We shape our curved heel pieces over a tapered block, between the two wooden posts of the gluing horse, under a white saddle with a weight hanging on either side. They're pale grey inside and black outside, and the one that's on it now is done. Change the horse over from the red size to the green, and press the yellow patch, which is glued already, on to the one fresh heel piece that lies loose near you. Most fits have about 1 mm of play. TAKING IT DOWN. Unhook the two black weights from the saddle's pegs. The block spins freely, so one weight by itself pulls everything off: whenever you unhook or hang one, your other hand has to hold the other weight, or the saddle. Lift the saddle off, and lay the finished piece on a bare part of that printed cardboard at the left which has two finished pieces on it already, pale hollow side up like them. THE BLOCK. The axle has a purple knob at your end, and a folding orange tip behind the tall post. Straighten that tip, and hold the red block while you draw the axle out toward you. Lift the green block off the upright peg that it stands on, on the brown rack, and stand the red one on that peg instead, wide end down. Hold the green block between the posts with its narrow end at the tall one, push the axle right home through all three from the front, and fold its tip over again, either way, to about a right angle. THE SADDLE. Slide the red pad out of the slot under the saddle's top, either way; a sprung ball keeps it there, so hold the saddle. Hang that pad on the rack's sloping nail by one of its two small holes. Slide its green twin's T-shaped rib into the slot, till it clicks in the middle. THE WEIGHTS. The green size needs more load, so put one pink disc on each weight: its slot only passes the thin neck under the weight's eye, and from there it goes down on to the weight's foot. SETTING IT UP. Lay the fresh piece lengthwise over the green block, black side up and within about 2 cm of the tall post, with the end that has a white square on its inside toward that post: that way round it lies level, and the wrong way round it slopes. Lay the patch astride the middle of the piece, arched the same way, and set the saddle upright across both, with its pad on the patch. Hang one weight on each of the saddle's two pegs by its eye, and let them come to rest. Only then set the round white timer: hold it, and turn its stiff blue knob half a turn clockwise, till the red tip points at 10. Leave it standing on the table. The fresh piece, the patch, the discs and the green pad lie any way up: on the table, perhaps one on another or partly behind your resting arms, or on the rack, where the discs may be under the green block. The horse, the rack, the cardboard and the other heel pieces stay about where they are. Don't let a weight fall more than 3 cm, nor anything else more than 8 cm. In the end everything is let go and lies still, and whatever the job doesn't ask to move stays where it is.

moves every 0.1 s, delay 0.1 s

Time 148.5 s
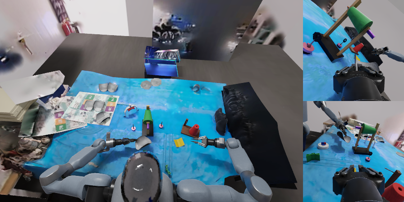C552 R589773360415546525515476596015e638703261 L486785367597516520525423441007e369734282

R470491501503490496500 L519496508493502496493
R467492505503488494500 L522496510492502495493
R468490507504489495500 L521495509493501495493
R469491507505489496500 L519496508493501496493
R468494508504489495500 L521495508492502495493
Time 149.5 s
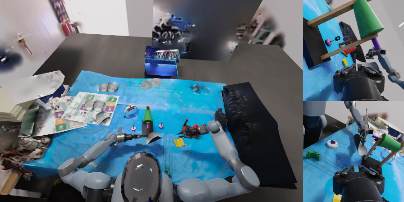C552 R559767367420559500473464590015e635713278 L507780373599504510507407463007e381747296

R486496505502495498500 L509498505497501498493
R487498504502495497500 L510498504496501498493e503494515
R484496505502495498500 L511498504496501498493e502492518
R488497504501496498500 L508500504497501499493
R491498503501497498500e498493511 L506500504
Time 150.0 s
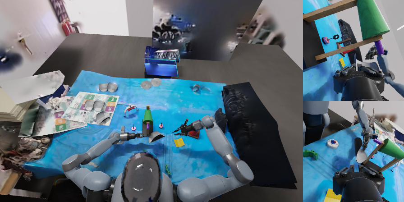C552 R551765369422562495465463586015e632715285 L512779375600501509504405469007e384747302

R494499503501498498500e500490508 L506499502498500499493
R495499502501498499500 L504499502e499491512
R494499502501498499500 L504499502499501499493e499488514
R494500501501498499500 L503499502
R495500501 L503499503499500499493
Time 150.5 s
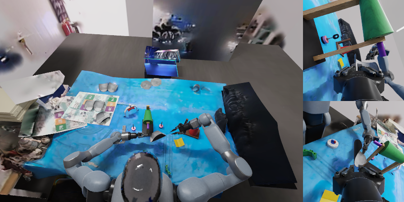C552 R549764370423564494461462584015e632713289 L514779376600500508502404471007e385745306

R496501501500498499500e499491506 L504499501
R497501500e500491505 L502500501e500494508
Le499493507
hold
hold
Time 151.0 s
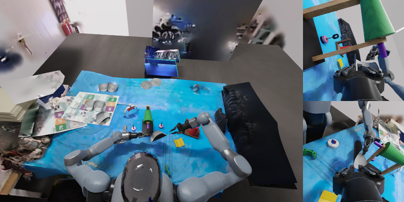C552 R547764370424564492459462583015e631712290 L515779376600499508501404472007e385743308

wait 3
R497506498
R493512496501501501500
R490515493
R491514493
R493508496500500500500
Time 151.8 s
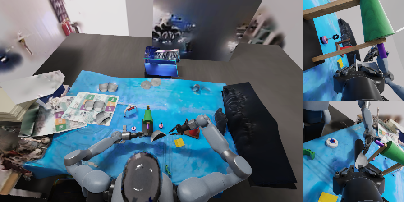C552 R545769370423564494461461583015e632713289 L515779376600499508501404472007e385743308

R493506497
R493506497
R494507497e500496502
R494506498e500496503
R494503498
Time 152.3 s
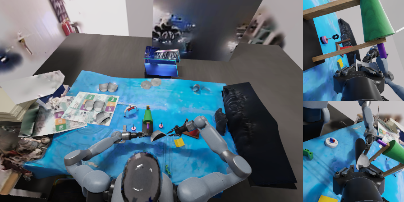C552 R542772369423564494461461584015e631713290 L515779376600499508501404472007e385743308

R494503499
R494504498
R496504498499500500486
R498502498499500500486
R499502499500500500492
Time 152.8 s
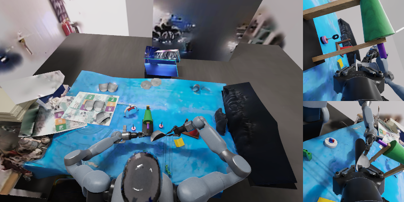C552 R540772369423564494461461583003e631713290 L515779376600499508501404472007e385743308

hold
hold
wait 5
L500499500499500500514
L500500500499500500511
L501499500500500500509
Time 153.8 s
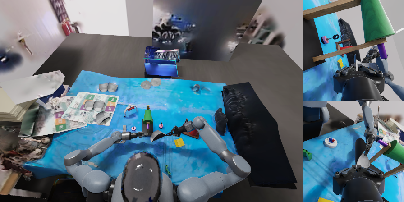C552 R540773368423563494461461583003e631713290 L515779376600499508501404473015e385743308

hold
hold
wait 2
L489500499
L479500498
L468502497
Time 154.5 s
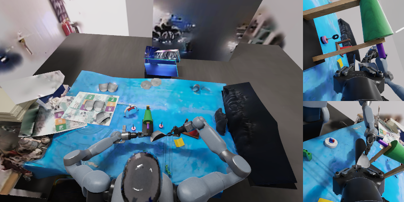C552 R540773368423563494461461583003e631713290 L511778376600499508501404472017e383741307

L465503495
L467504496e486483495
R494495496496502502498 L468503492e486481494
R487490491491503504498 L468502488
R484488488490503505498 L466502486
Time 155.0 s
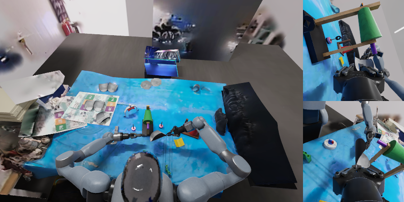C552 R538771367421561493465465587003e631713290 L494778373600499508501404472017e376734302

R489493492494502503498 L479502489
R489493491494503503498 L479503488
R485491489491504505498 L474502484
R483489486489504506498 L466504482
R488494490493502503498 L478503487
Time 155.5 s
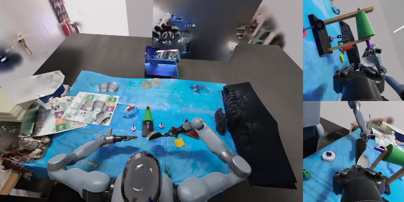C552 R531765363416553490473476593003e632713289 L481778366600499508501404472017e370727296

R488493491493502503498 L478502487
R485490490491504505498e502496498 L473501484e492484492
R483489487490505505498e502496496 L466504482e491482490
R490493490493503503498 L478503489
R485489489491503505498 L490502496
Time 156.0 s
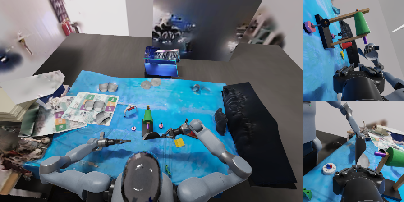C552 R525761359412546488480487597003e632712288 L468778360600499508502404472017e366721291

R479485486486506508498 L498502498
R476482484485507509498 L499502498
R477483485485507509498 L499502498
R478483488485508509498 L499502498
R480484489485508509498 L499502499
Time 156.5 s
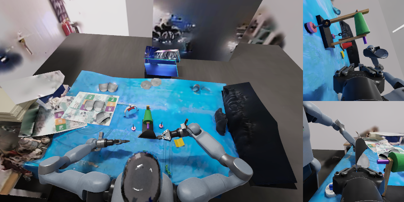C552 R514752354404528491494510599003e633713285 L468779360600499508501404472017e366720291

R482485491485508510498
R482485493486509510498
R484486495486510510498 Le500496505
R485485496487509510498 Le500495506
R486486498487509510498
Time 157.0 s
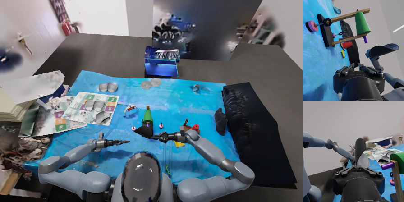C552 R506744353401509504507534594003e634714280 L468779359600499508501404473017e366720291

R487486500487510510498e501508489 L500498501
R487486500487510511498e501509488
R487485500487510511498
R488486502487510510498
R489486502488510510498
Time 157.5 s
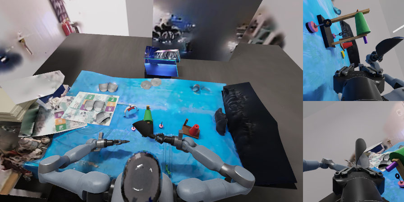C552 R500737356403494523515557581003e634717276 L468779359600499508502404472017e366719292

R491488504488509511498
R492491505486509511498
R494494508486508511498
R495495509486508511498
R497498513485508510498
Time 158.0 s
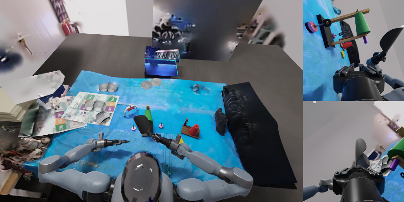C552 R498732361411483542515577562003e633721275 L468779359600499508501404472017e366719292

R498499513485507510498 Le501496505
R501501515485507511498 Le501496506
R503502517485506511498e494517499
R504505520485506510498e494517499
R506507522485506510498
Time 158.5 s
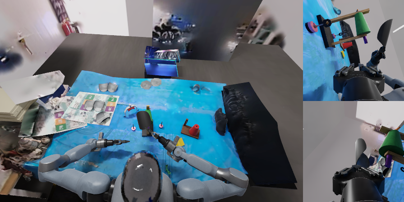C552 R499733370420481557505593537003e631727276 L468779359600499508502404472017e366718293

R508509524485506510498
R510510525485506510498
R506506515491503506498
R505505513492503505498
R506506516490503507498
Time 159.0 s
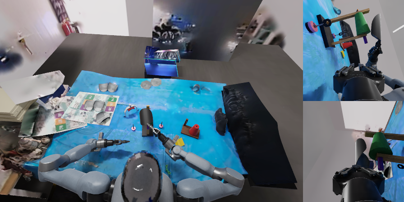C552 R502737380428484567493598516003e629732277 L468779359600499508502404472017e366718293

R506506515491503507498
R504504509495502503498
R502503507496502502498
R503503508495502503498e496509497
R503503508495502504498e496510497
